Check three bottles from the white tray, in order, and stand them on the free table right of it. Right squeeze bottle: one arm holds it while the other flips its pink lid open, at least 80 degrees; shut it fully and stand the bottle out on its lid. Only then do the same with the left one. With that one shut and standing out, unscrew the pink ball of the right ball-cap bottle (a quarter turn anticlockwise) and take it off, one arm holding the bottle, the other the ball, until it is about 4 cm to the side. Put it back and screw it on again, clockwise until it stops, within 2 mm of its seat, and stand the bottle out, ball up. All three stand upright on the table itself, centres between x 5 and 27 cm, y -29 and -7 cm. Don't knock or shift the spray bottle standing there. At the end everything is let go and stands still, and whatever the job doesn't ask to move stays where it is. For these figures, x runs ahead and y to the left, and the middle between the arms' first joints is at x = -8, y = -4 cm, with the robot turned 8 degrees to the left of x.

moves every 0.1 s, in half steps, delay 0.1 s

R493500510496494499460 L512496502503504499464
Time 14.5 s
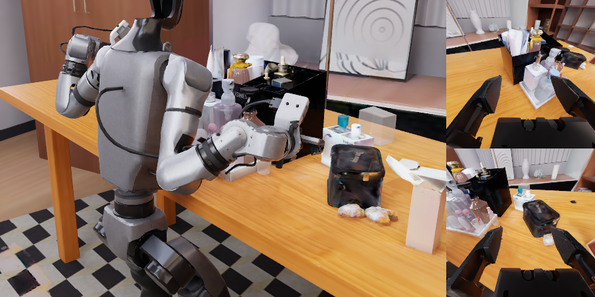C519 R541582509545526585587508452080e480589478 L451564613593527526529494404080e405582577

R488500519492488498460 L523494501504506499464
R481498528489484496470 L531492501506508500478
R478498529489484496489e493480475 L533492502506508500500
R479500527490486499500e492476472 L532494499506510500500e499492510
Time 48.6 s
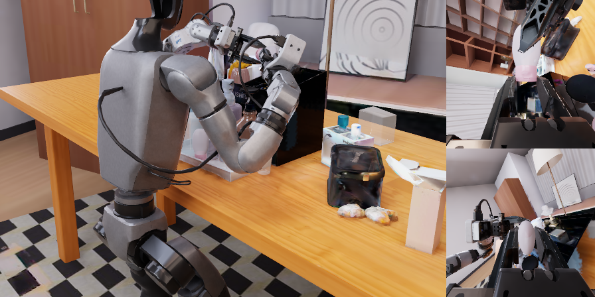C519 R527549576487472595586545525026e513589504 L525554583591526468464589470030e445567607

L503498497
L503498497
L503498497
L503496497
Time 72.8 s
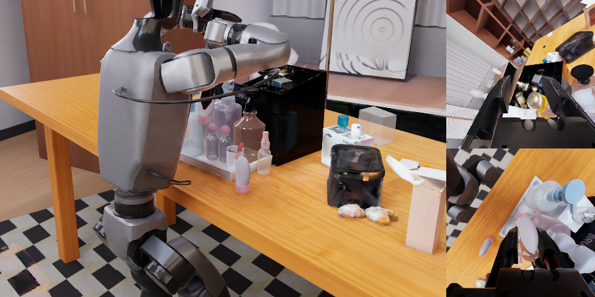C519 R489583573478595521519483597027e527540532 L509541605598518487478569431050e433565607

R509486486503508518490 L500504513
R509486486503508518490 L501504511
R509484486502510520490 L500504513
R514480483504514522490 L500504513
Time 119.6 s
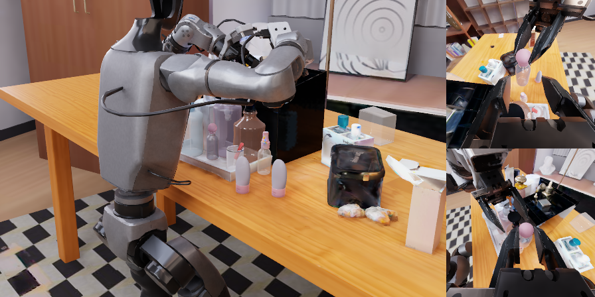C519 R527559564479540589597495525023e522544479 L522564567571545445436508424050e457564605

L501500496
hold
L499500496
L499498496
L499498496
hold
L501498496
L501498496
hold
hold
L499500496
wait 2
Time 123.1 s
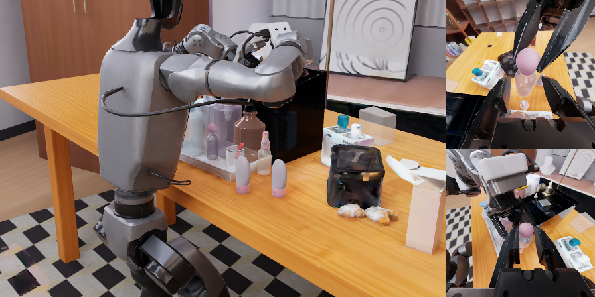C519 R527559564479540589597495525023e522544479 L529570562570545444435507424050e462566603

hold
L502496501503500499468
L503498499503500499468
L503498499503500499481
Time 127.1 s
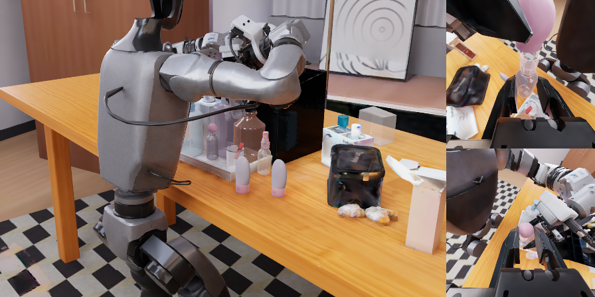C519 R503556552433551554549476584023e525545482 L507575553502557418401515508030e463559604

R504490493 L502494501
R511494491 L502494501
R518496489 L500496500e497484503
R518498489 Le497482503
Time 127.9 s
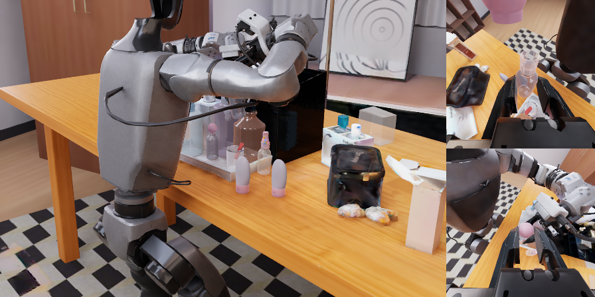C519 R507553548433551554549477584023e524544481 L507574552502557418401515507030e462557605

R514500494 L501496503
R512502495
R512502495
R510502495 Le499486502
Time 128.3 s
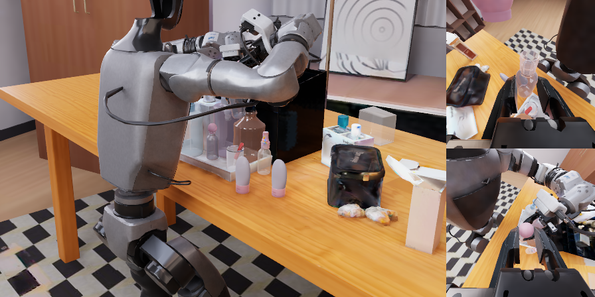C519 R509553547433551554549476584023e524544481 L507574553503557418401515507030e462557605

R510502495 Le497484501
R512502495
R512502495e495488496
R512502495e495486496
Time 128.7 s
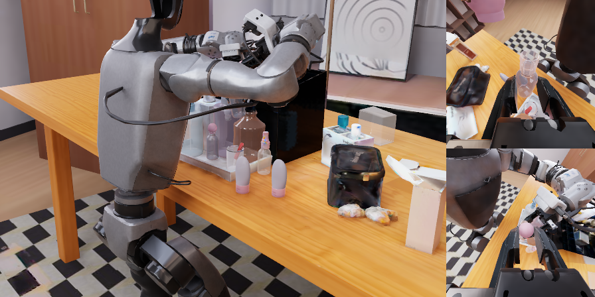C519 R510553547433551554549476584023e524544480 L507574553502557418401515507030e462555605

R508502494
R508500496
R508500496
R509502497
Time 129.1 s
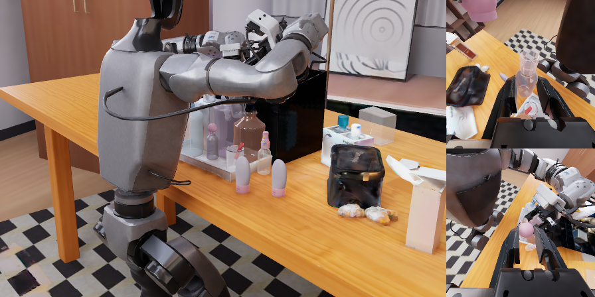C519 R512553546433551554549476584023e523542480 L507574553502557418401514507030e462555605

R508504496
R507504498
R504504499
R503502499
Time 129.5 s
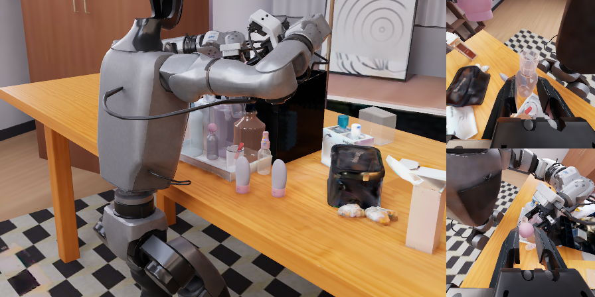C519 R513553545433551554549476584023e523543480 L507574553503557418401514507030e462555605

Re498492499
hold
hold
hold
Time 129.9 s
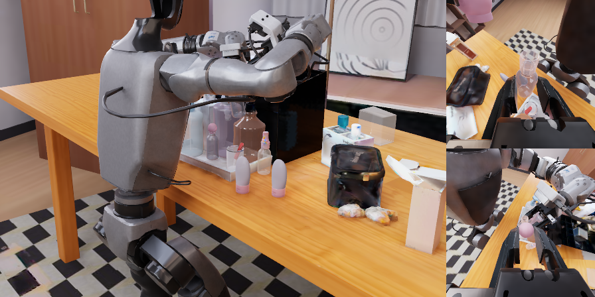C519 R513553545433551554549477584023e523542480 L507574553503557418401514507030e462555605

hold
hold
R491502508
R481502513
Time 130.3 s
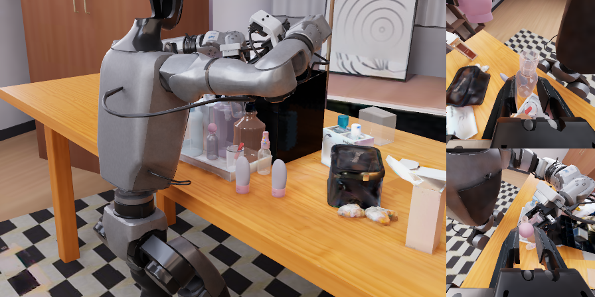C519 R513553545433551554550477583023e523542480 L507574553503557418401514507030e462555605

R470504516
R470506516
R470508516
R470508516
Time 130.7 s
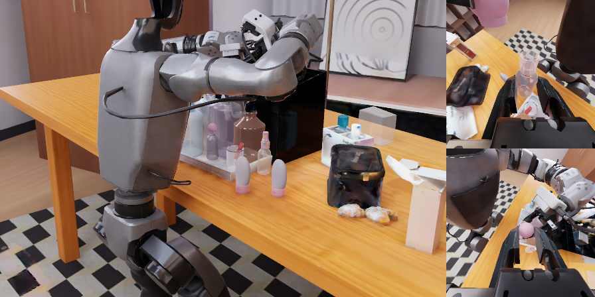C519 R509553548434551555550476583023e523542480 L507574553503557418401514507030e462555605

R469508518
R477508512
R482510509
R487514507
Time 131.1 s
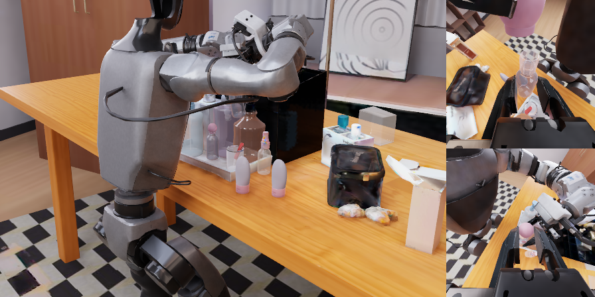C519 R505554551434551555550476583023e524542481 L507574553503557418401514507030e462555605

R492520506
R498526506 Le499488502
R503534505 Le499486502
R505536506
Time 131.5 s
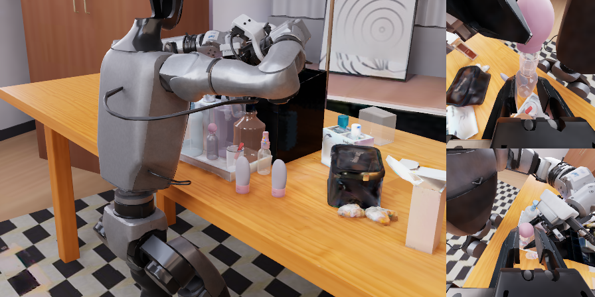C519 R504557552433551555550476583023e524543482 L507574553503557418401515507030e462555605

R503534505 L499504497
R505532506
R503526503
R503520503
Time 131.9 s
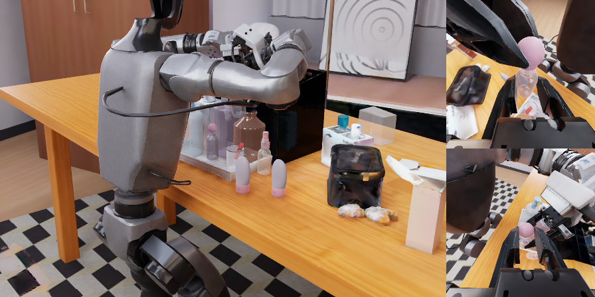C519 R504562553433551554550477583023e525546482 L507574553503557418401515506030e462554605

R512512508499510504490 L510498503496488501490
R524506512500520508490 L520496508492476500490
R524504510500522508490 L521494507492476500490
R522498509500522508490 L524492505490474499490
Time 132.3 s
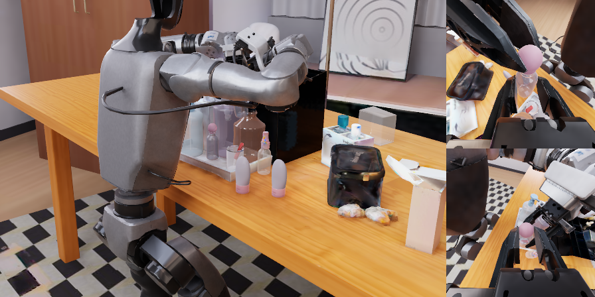C519 R507563554436549559556477580023e525547482 L510574554510555417401514497030e460554606

R526496512498526508490 L527490508490470499490
R522498511498522508490 L521492507492474498490
R522498511500522508490 L523494507492474500490
R526498512500526508490 L526494510492470500490
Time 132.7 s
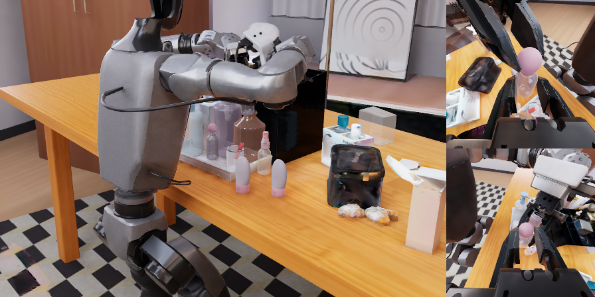C519 R511562556442547567567480571023e524545480 L513573555524551417403515481030e458554606

R522496509500522508490 L523494507494474500490
R522494511500522508490 L522494509494472500490
R526496512499524510490 L526494510493468502490
R520496510500520508490 L520494508494474500490
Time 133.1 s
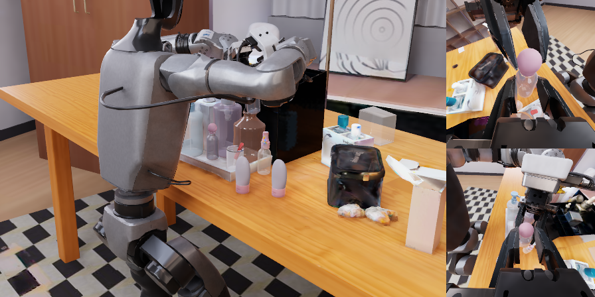C519 R515562558451544575578484561023e523544479 L518572557538548421408513464030e457554607

R520496508500522508490 L522494509496474501490
R522496509500522508490 L522494509496472501490
R520496510500522506490 L522496509496474501490
R518498510500520506490 L520496510496476501490
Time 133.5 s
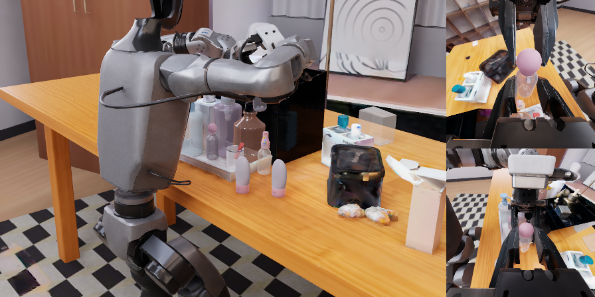C519 R520561560459542581586488549023e522542479 L522571559550546427415511449030e456554607

R518498510500518506490 L518494510496476501490
R517498507500516508490 L517496507497476503490
R515500507498516506490 L515498507497480501490
R513498506498514506490 L515496507500482500490
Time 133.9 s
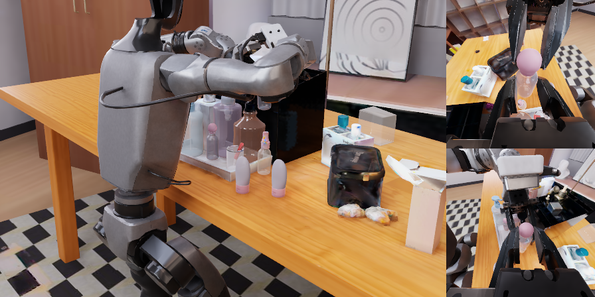C519 R523560562467541585591491540023e522542478 L525571560560545434423509437030e456554607

R513498506499514504490 L515496507500484500490
R511500505499512504490 L513496506499484502490e509510497
R511500505499512502490 L513496506499486502490e509512497
R509498505499510502490 L511496505500488500490
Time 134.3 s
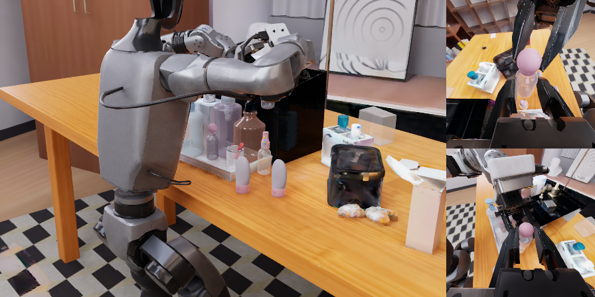C519 R525560563473540588595494532023e522541478 L527570562565546440429508430030e457554607

R507498504499508502490 L511496505501488498490
R506500502499506502490 L508496502499490497490
R506502502499506502490 L508498502500490500490
R506500502499506502490 L510498503500490500490
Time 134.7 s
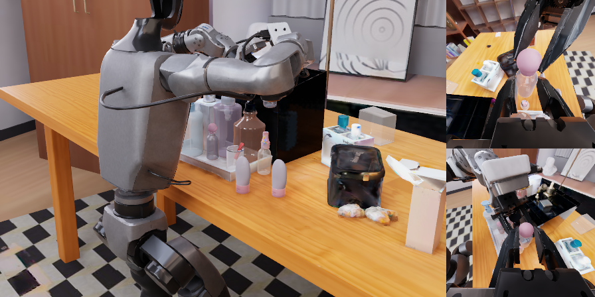C519 R527559564477540589596495527023e522541479 L529570562569546444434508425030e458555607

R508500502499508504490 L509498505500490500490
R509496505499510502490 L513496506501488498490
R511496505499510502490 L513494506501488498490
R509496505499510502490 L512496508501488498490
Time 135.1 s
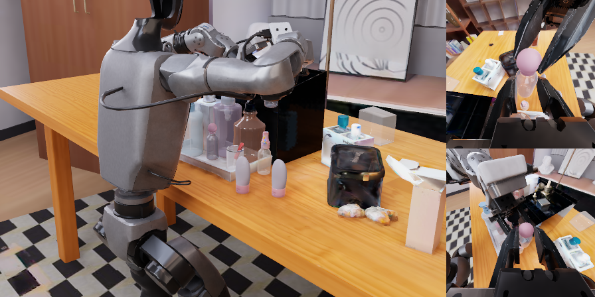C519 R528559564480540589597497523024e522541479 L530570562571546447438507422030e458555606

R509496505501510503490 L513496506500488500490
R511496505501510503490e505512504 L512496508502488501490
R507498504502506501490e505512504 L510498507502490501490
R503498503 L505498504501494498490
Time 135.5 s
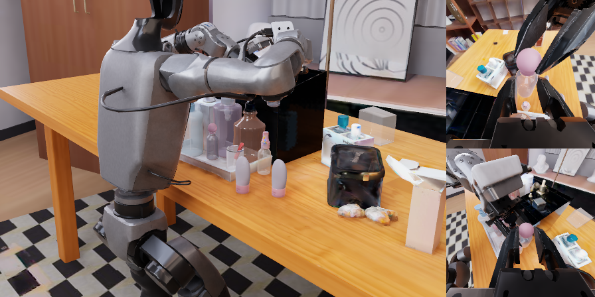C519 R530559565485540590598499517023e522541479 L531569563574547452443506418030e459555606

L506498502
L504498501
L505498504
L505498504
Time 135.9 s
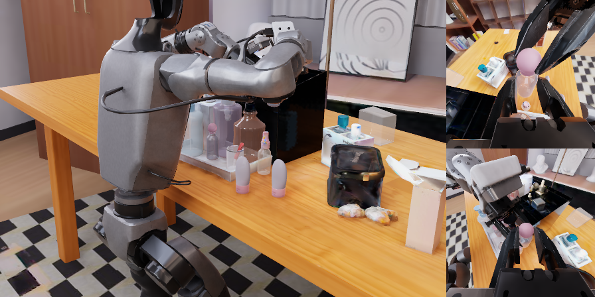C519 R530559565485540591599499517023e522542479 L531569563575547452444506418030e459555606

L505498504
L504498501
hold
L504498501
L503500503
L503500503
L504500501
L504500501
L503500503501498498522
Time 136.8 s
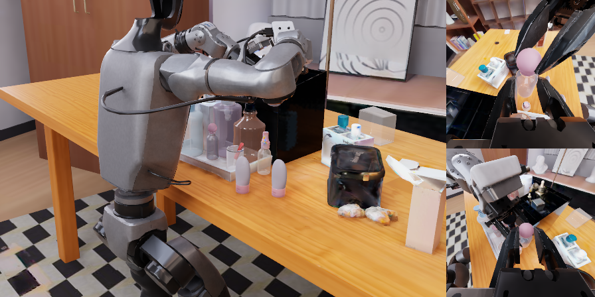C519 R530559565485539591599498517023e522543479 L532569563575546453444506417030e460555606

L503500503501498498522
L502500501501500498514
hold
hold
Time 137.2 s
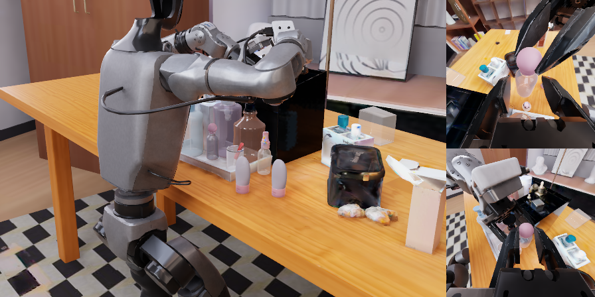C519 R530558565486539591599498516023e522543479 L532569564575546453444507417050e459555606

hold
hold
L492494506
L484486512
L477482514
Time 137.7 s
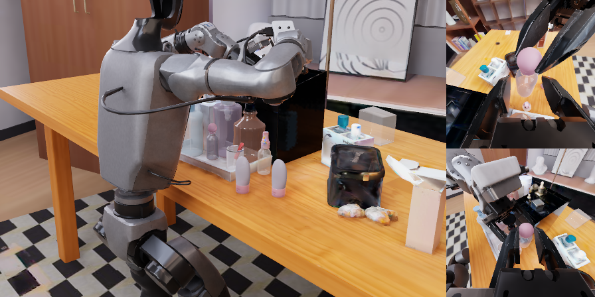C519 R530558565486539591599498516023e522543479 L531568564576545453445507417050e459555606

L476486511
L474484511
L474482511
L473482513
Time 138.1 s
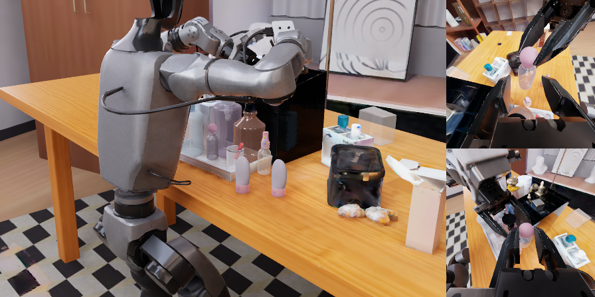C519 R530558565486539591599498516023e522543479 L528566567576545454445508417050e455554608

L476484511
R500504487498498499490 L484490505
R499508477 L491496501
R496504472501496498490
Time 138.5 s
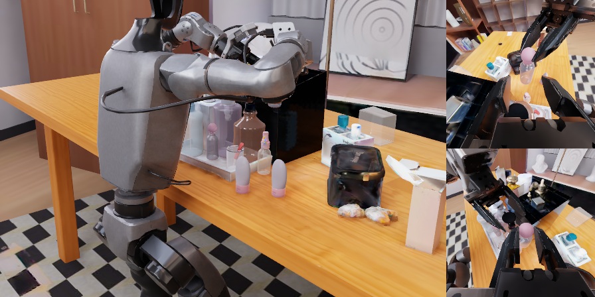C519 R531560563486541590599499516023e521542478 L524563569576545454445508417050e451552608

R491494474505492497490
R488484477507490498490e487508481
R489476480508490494490
R496478478505492489490
